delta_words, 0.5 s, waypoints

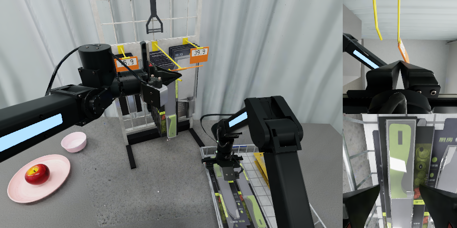R 205 676 468, 1 100 -6, 100 -1 5, 67. L 12 193 417, 93 2 36, 1 -100 2, 0. Camera 709, -1 60 80, 100 1 0

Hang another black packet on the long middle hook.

R right 0 tipaway 0 close 67 L right 0
